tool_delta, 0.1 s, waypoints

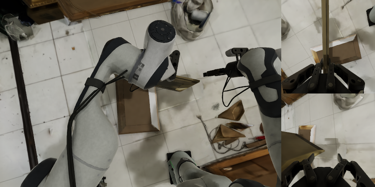R 395 703 202, -37 93 9, 92 34 19, 88. L 62 639 191, 2 100 -1, -20 -1 -98, 22. Camera 963, 1 99 13, 100 -1 0

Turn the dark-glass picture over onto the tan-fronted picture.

R500500500500500500500 L488501492499497611478
